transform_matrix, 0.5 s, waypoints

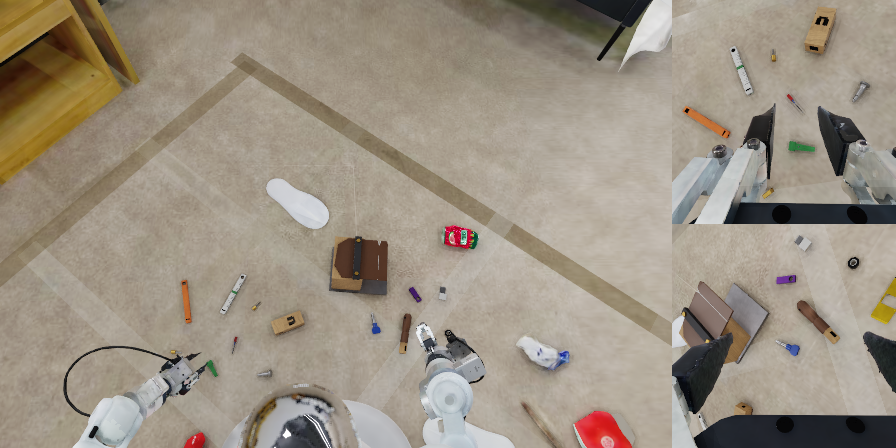R 321 -312 283, 56 -9 -82, -75 -48 -46, 95. L 276 313 243, 54 -37 -76, -73 -65 -21, 32. Camera 80 -30 1531, 43 -2 -90, -1 -100 2
right matrix: 0.355 -0.745 0.565 0.321 -0.873 -0.480 -0.086 -0.312 0.335 -0.462 -0.821 0.283; gripper: 0.095
left matrix: 0.410 -0.734 0.541 0.276 -0.669 -0.646 -0.368 0.313 0.620 -0.211 -0.756 0.243; gripper: 0.032

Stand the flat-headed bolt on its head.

right matrix: 0.355 -0.745 0.564 0.321 -0.873 -0.481 -0.086 -0.312 0.335 -0.462 -0.821 0.283
left matrix: 0.107 -0.984 0.143 0.263 -0.657 -0.178 -0.732 0.205 0.746 -0.015 -0.666 0.076; gripper: 0.031
